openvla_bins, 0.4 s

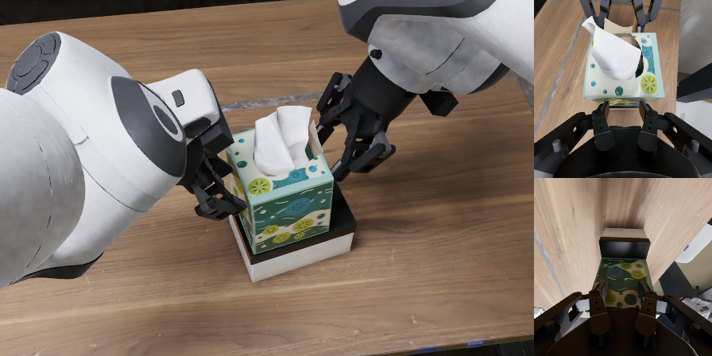R 81 -30 864, -48 64 60, 35 77 -53, 51. L -51 11 836, 47 34 81, 33 79 -52, 51. Camera 879, 0 -56 -83

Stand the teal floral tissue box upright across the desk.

128 119 113 128 129 128 153 128 119 113 128 128 128 153
